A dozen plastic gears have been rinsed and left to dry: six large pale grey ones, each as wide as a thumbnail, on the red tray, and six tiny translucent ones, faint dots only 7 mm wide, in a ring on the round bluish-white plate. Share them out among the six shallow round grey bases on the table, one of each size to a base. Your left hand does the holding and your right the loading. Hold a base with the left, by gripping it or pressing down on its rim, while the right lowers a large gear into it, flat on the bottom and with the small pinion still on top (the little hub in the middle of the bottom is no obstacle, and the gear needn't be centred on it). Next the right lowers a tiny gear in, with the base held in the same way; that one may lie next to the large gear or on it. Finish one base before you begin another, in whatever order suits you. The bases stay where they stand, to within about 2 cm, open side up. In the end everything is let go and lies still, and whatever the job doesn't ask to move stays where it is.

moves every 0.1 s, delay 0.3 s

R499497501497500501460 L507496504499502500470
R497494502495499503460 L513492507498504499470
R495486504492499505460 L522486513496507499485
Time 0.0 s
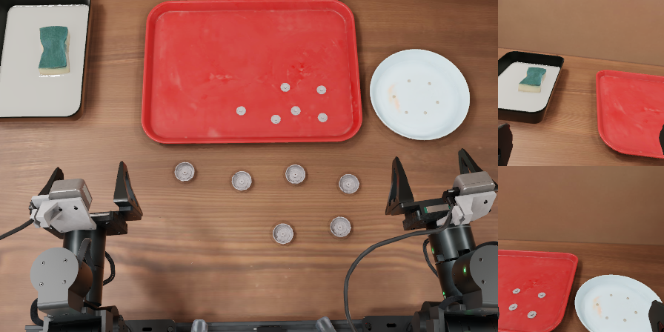C573 R563677310486503599599503514096 L440684308495512599599489506096

R493470505493499507474 L527475517498507498500
R493466505494499507484 L526468518500506498500
R494467507493500508500 L527473519499505498500
R493469508492500508500 L529477520499505498500
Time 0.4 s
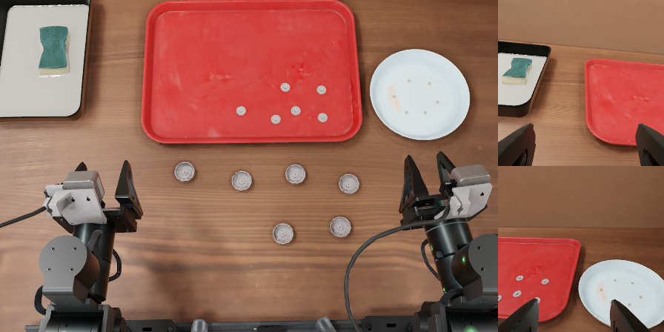C573 R562680311484513598599507515040 L446685311503519598599489499066

R492468509491500509500 L532478522499505498500
R492468512491501509500 L533482521499504499500
R491469514491501509500 L535485520499504499500
R491471515491501508500 L535488519499504499500
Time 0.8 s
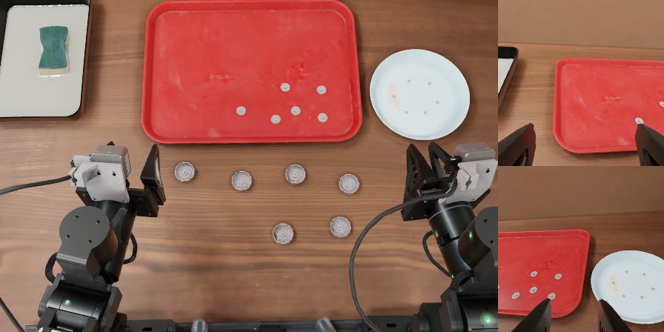C573 R560675313482526595598516514031 L457682316514524596599489488066

R490473516491502508500 L535491517499503499500
R489474518491502507500 L536494516500503499500
R488475519491502507500 L537496514500503499500
R488478521491503507500 L537498512500503500500
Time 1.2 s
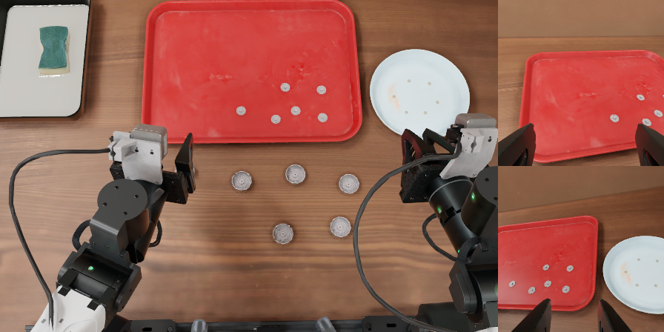C573 R557671317479539590596525511031 L468682321521530593598490481066

R487481522490503506500 L538500510500503500500
R486481522491503506500 L537502509500503500500
R485483524491503505500 L537505506500503500500
R485487524490503505500 L537506504500503500500
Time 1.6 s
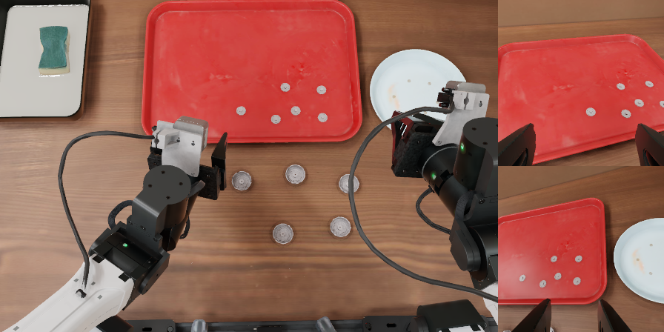C573 R553670323477555581594533504031 L483688324528537589596492473066

R484489524490504504500 L537507503500503501500
R483493524490504504500 L536509501500502501500
R482495524490504503500 L536510499501502501500
R482497524489505503500 L535512498501502501500
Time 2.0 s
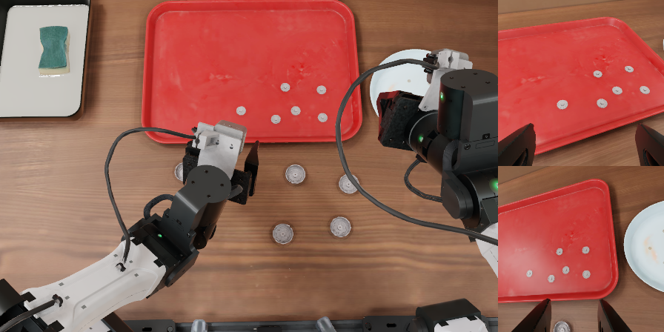C573 R549670329477565572593536498031 L494694323532541586594495467066

R481501524489505502500 L533515497500502501500
R479504525489505501500 L532517496500502501500
R480505523490505501500 L530515496501501500500
R479511523489505500500 L524514498501500499500
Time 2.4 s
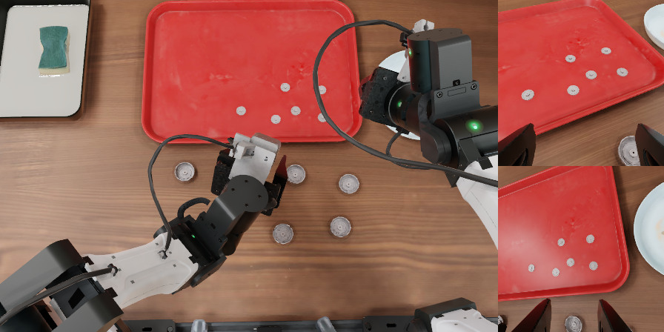C573 R543674335477578558592536487031 L506703320535546582592499461066

R478515523488506499500 L518513501502499499500
R480513520490505499500 L513509503
R480516518490506498500 L510508504
R479518517490506497500 L509506505502499497500
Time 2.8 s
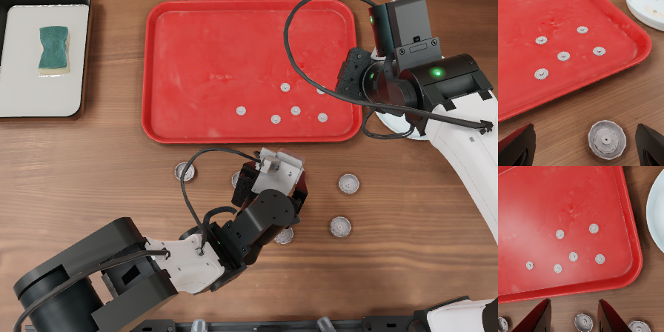C573 R537680340480586546592533479031 L513711317537548579590502457066

R479518517491505497500 L508506505501499497500
R480524513490506496500 L507503505
R480526512490506496500 L506498504
R480526512491506495500 L507495505502499497500
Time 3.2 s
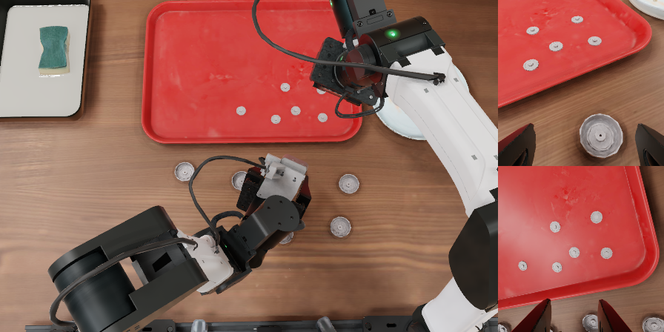C573 R530690345485594529592524469031 L515717316537548580590502457066

R481530510491505495500 L507494505502499497500
R484530509492505495500 L506495504
R486527509494504496500 L506495504
R490518508496503497500 L506495504
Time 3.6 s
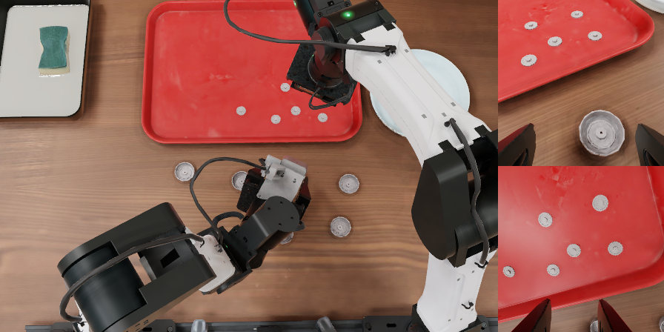C573 R524701346492599514591513462031 L515718316537548580590502457066

R492513508498502498500 L506495504
R493510508500501498500 L506495504
R494511507500501498500 L506495504
R494511505 L504496503
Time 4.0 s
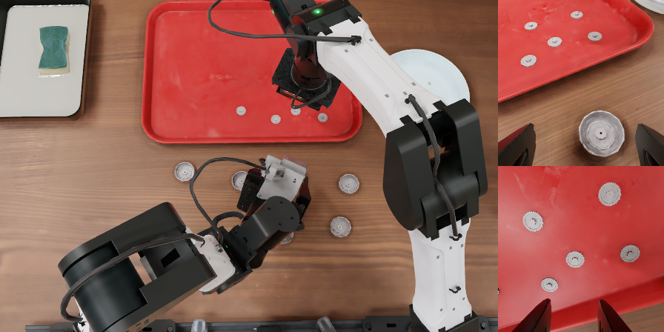C573 R521711347496600505590505458031 L515718316537548580590502457066

R495509506500501499500 L502498502
R496507506 L501499501
R496507507
R496507507501500499500 L501499501
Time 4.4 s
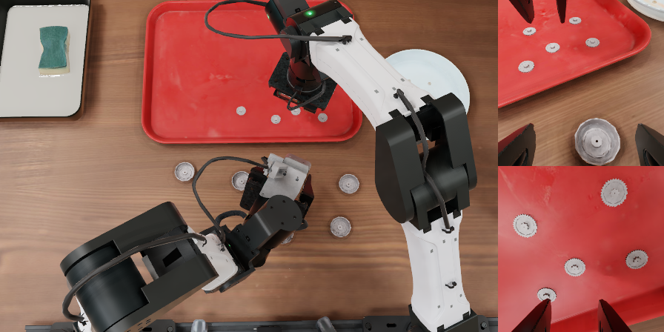C573 R521716347498600502590502457031 L517717317537547580590502457066

R496508507 L501499501
R496506507 L501499501
R495502507
R495499508
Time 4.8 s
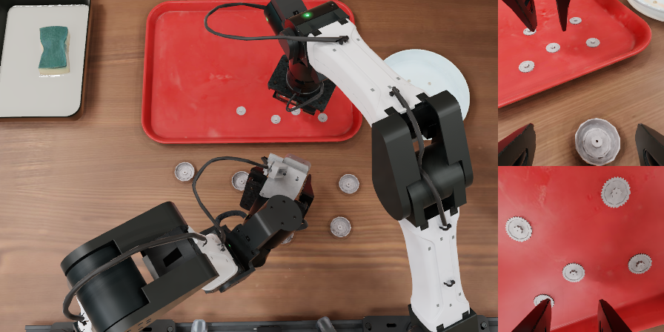C573 R521718347499600500590501456031 L516717317537547580590502457066

R495499508
R495499508
R495499508503499500500
R495499508
R495499508
R495499508
R495499508
R496499506
R498499504
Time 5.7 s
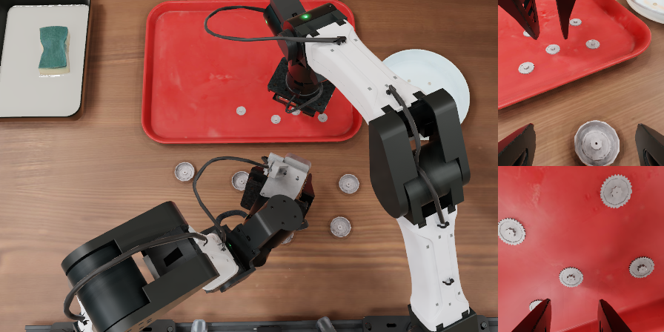C573 R521720346499600499590500456031 L517717317537546580591501458066

R499499502
hold
hold
R500503500 L502501500
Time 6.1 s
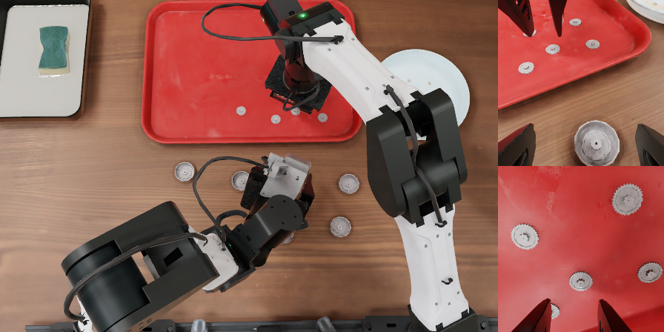C573 R520719348499600501590501457031 L517717317537546580591501458066

R501506499499500499500 L503503500
R502508496 L504504499
R503510494497500498500 L503505499
R503510494496500498500 L504505499
R504512494496500498500 L503503499
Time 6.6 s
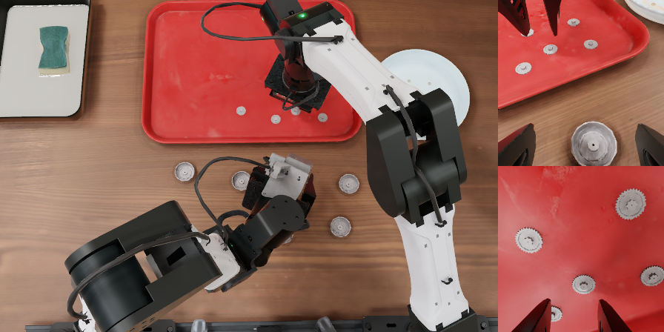C573 R519720349499600502590501457031 L518717317537546580590501457066

R504512494496500498500
R504510495497500499500
R503509495497500499500
R504509495497500499500
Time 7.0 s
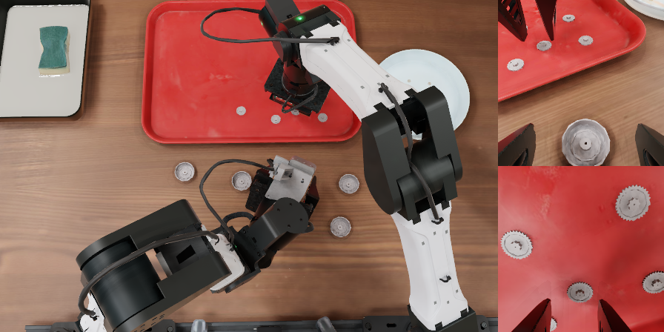C573 R520722348501600500590499457031 L519719317538546580590501457066

R504510495497500499500
R504509495497500499500
R504509494497500499500
R504509494497500498500
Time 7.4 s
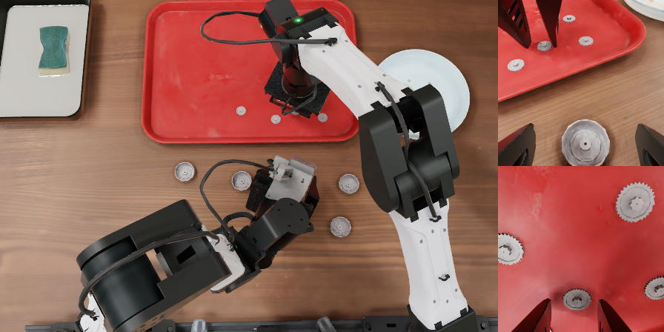C573 R520724347501600498590498457031 L519719317537546581590501457066

R500500500500500500500
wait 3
R500501499 L500503500
R500502499 L500506500
R501502499499500500481 L500508500
R500502499499500500481 L499508500
R501502499499500500491 L499507500
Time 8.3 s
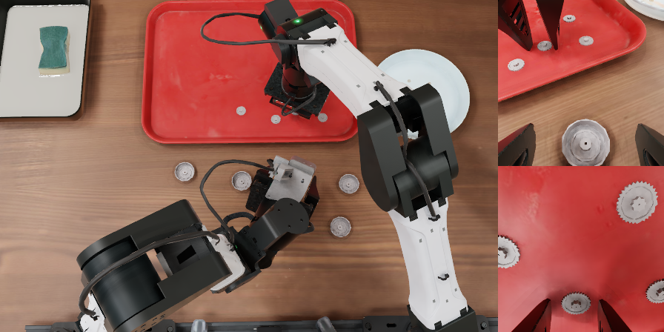C573 R520725347502600498590497457031 L519719317537546581591501458066

R501502499 L499508500
R501502498499500500495 L499508499
R501502498499500500495 L499508499
R499487502503500501506 L499506500
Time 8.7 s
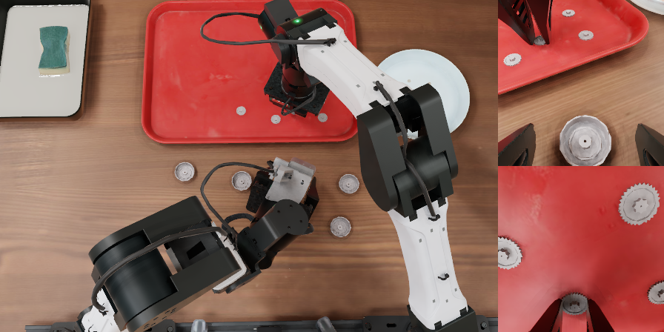C573 R520725348502600498590498457017 L519721317537546581591501458066

R497473505506500503500 L499505500
R497472506506500503500 L499504500
R499458500506500505500 L499502500
R500446494506500506500
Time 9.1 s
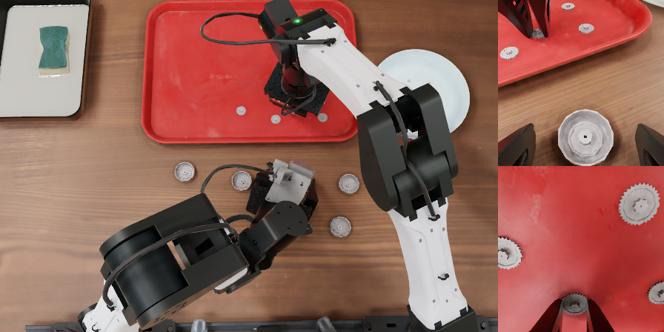C573 R520725348502600498590498457017 L519723317537546581591501458066

R503448480500500509500
R506459464492499511500
R506478463489499510500
R505491460486498510500
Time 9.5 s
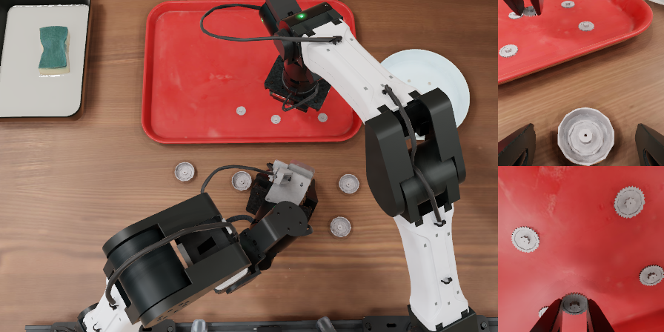C573 R519720348500600501590501457017 L519724317537546581591501458066

R507495456484499511500
R507492464487500510500 L499502499
R504494467489500510500 L499502499
R501498470490500509500
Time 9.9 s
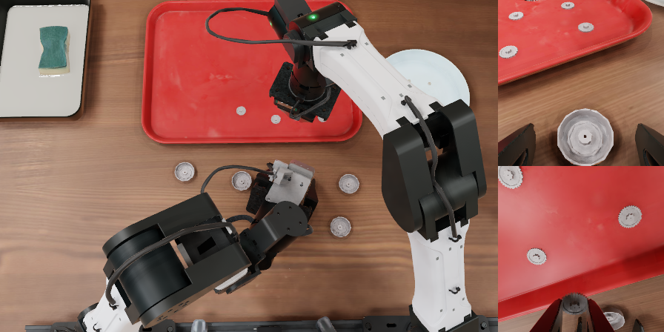C573 R520712339494600494591503458017 L519724317537546581591501458066

R501501469490500507500
R501498477493500506500
R499498481495501505500
R498499484497500505500
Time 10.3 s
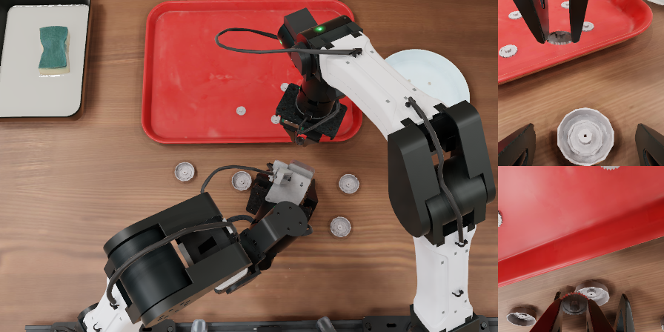C573 R521715327488597478591502458017 L519724317537546581591501458066

R498499485497500504500
R498497487497501504500
R497497489498501503500
R497498488498501503500
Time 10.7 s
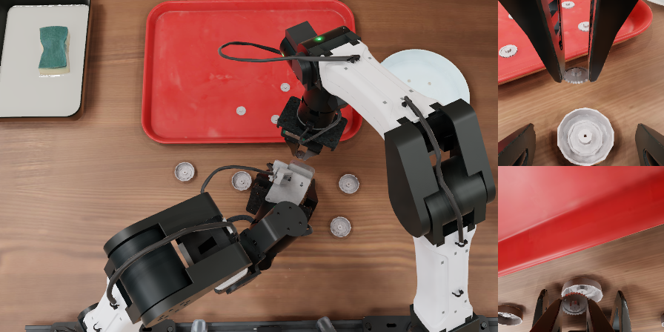C573 R521718323487595472591500458017 L519724317537546581591501458066

R497500487497501502500
R497501486497501502500
R497501487497501502500
R498499488497501502500 L499501499499500501465
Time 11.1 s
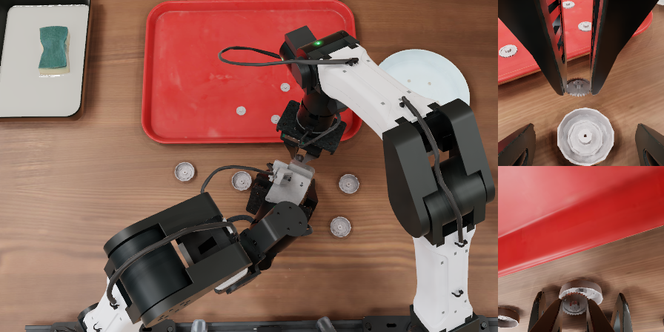C573 R521720322486595471591501458017 L519724317537546581591501458066

R499497490497501502500 L499501499499500500465
R499497491497501502500 L499500500499500500484
R499497491497501502500 L500500500
R499497492498501502500
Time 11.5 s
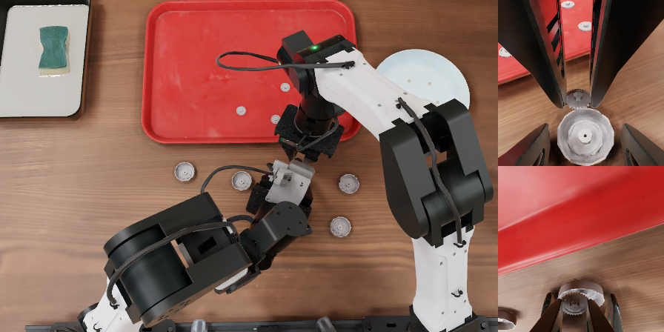C573 R520721321486595471591500458017 L519724317537546581591501458041

R499497492498501502500
R499497491498501502500 L501500499500500500506
R499497491497501502500
R500497491497501502500
R500497491498501502500
R499497492498501502500
R500497491497501502500
R500497491497502502500
R499497492498501502500
R500497492498501502500
R500497491498501502500
R500497491497501502500
R500497491497501502500
R500497491498501502500
R499497492498501502500
R500497491497501502500
R500497491497501502500
R500497492498501502500
R499497492498501502500
R500497491498501502500
R500497491497501502500
R500497491497501502500
R500497492498501502500
R500497492498501502500
R500497491497501502500
R500497491497501502500
R500497492498501502500
R500497492498501502500
R500497491498501502500
R500497491497501502500
R499496488495502502500
R499496485493502502500
R498496486493502503500
R498497485493502503500
R498498485492502503500
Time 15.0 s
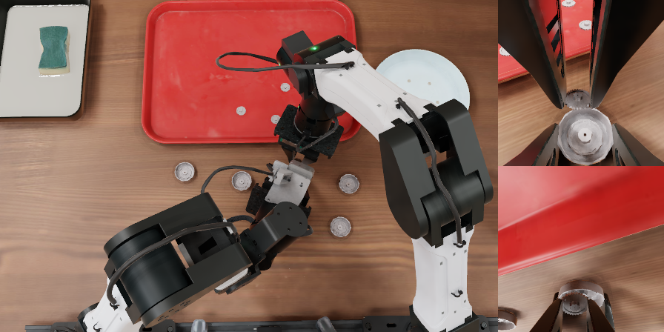C573 R520721320486594470591500458017 L519724317537546581591501458035

R498501485492502502500
R498503487493502502500
R498505489493502502500
R498506489494502502500
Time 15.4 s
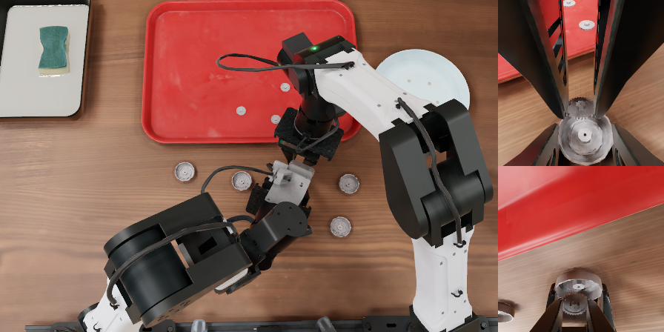C573 R519720318485593467590500457017 L519724317537546581591501458035

R499506490494502501500
R499505491495501501500
R499505491495501501500
R499505491495501501500
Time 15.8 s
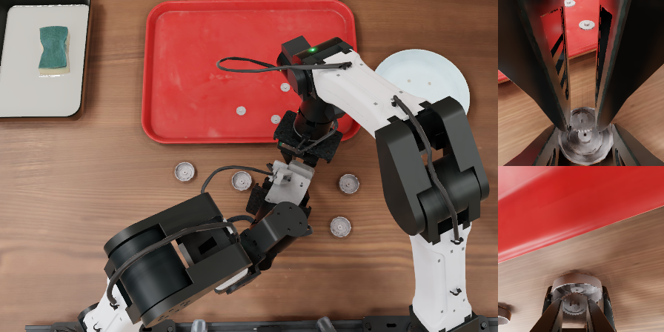C573 R519722317484592464590499457017 L519724317537546581591501458035

R500505491495501501500
R500505491495501501500
R500505491495501501500
R501506491495501500500
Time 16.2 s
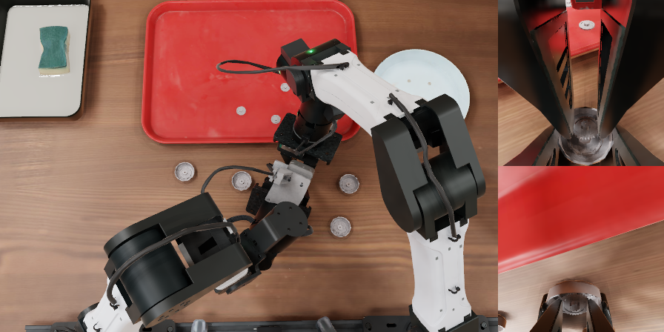C573 R519723317485591463590497457017 L519724317537546581591501458035

R500500500500500500500
R500500500
hold
hold
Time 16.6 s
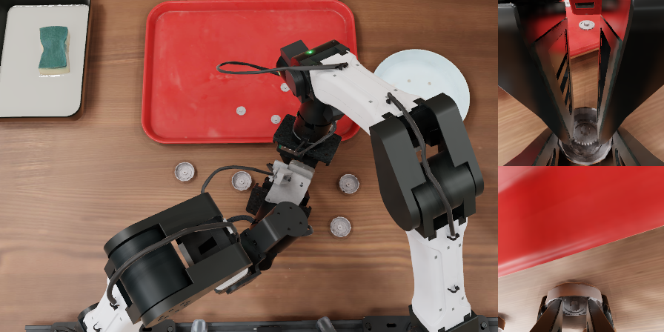C573 R519724316484591461590497457017 L519724317537546581591501458035

R500499499499500500514
hold
R500500500500500500496
hold
hold
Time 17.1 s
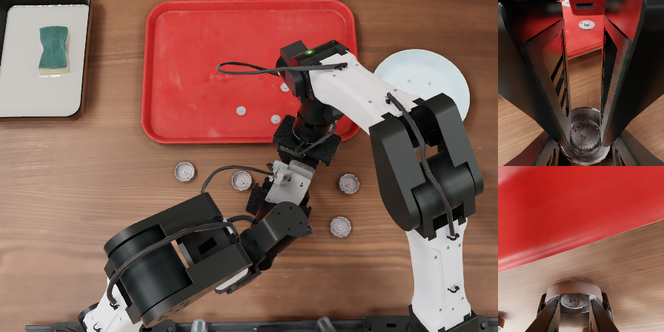C573 R519724316484591461590497457021 L519724317537546581591501458035

hold
hold
hold
hold
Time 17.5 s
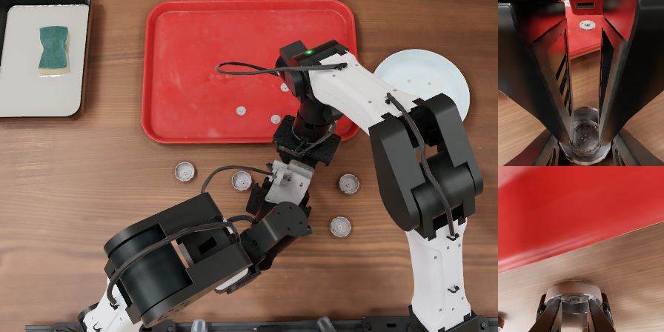C573 R519724316485591461590497457018 L519724317537546581591501458035

hold
R501492503503500501500
R501484506506500501500
R508472515508500502500
R514460524509500503500
R523458531511500503500
R532464535512500503500
R537470532512499501500
R527477521509498500500
R528479520509497500500
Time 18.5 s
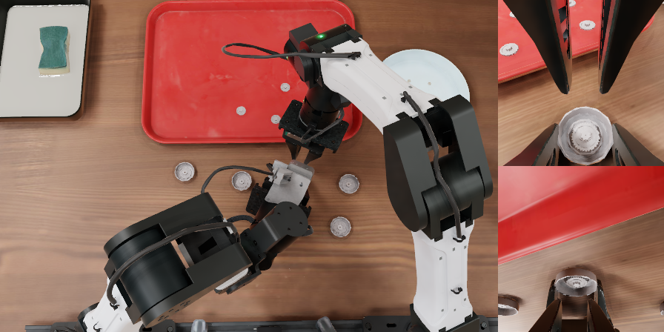C573 R522717322483593467590500456018 L519724317537546581591501458035

R532479522510497499500
R540479526511498498500
R532480519509498499500
R532481519509498498500
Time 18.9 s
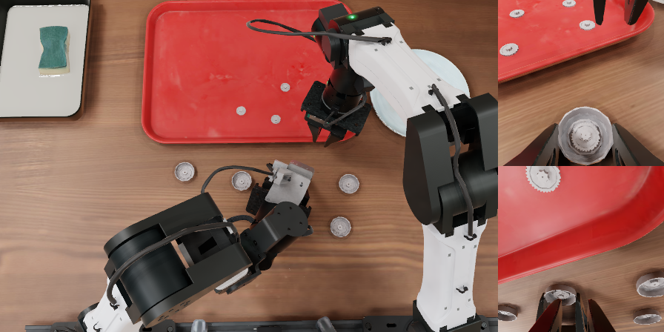C573 R531715329484595472590502456018 L519724317537546581591501458035

R534482520509498498500
R541482524511498497500
R533485518508498497500
R532486518508498497500
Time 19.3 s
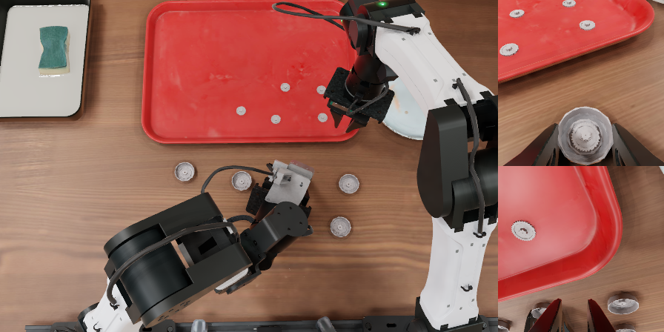C573 R541713335486597478589503455018 L519724317537546581591501458035

R534487521509497497500
R542489524510498496500
R534491518507498496500
R533494517507498496500
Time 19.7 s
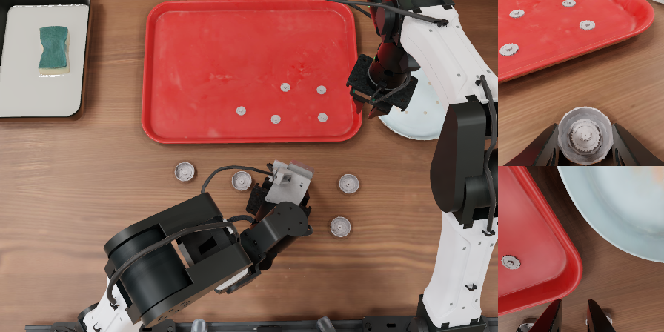C573 R550711341489598484589503455018 L519724317537546581591501458035

R535497519506498496500
R542499522507498496500
R534499516505499496500
R533502515504498496500
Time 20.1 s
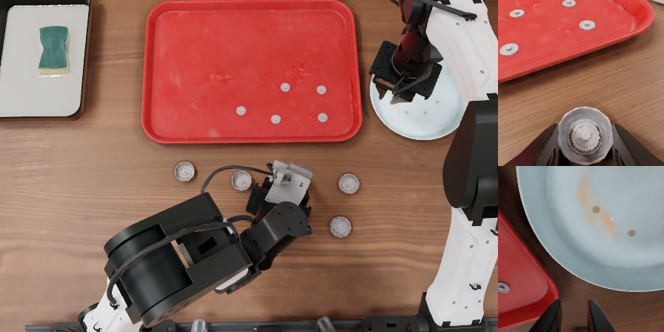C573 R559710346492599491589503455018 L519724317537546581591501458035

R533504517504498496500
R537506519505498496500
R533505514503499497500
R526507510502498497500
